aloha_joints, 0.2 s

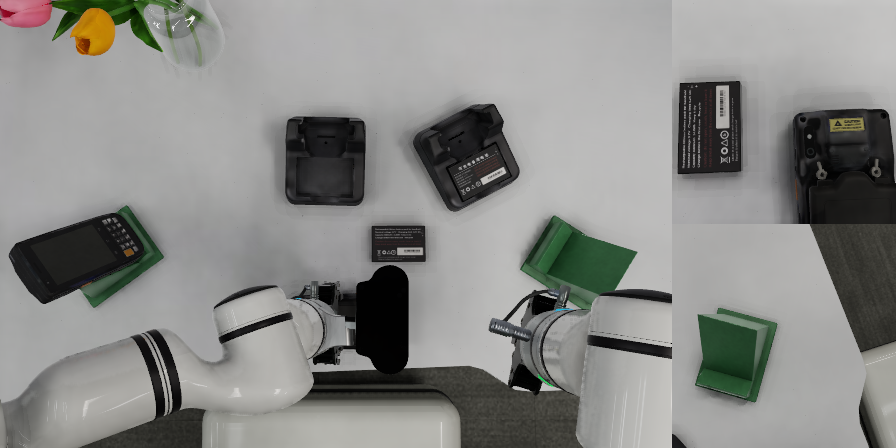R joints 59 75 -141 -108 -103 -87 7, 245 -189 199, -3 -8 -100, -95 31 0, 0. L joints -67 -112 157 62 111 53 -159, 262 -3 42, -1 -18 -98, -100 3 1, 55. Camera 296 -4 878, 10 -1 -99, -3 -100 0
[-1.178, -1.962, 2.739, 1.083, 1.930, 0.917, -2.776, 0.90, 1.024, 1.304, -2.456, -1.889, -1.790, -1.516, 0.122, 0.00]

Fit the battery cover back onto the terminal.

[-1.174, -1.967, 2.741, 1.074, 1.929, 0.913, -2.770, 0.22, 1.024, 1.304, -2.456, -1.889, -1.790, -1.516, 0.122, 0.00]
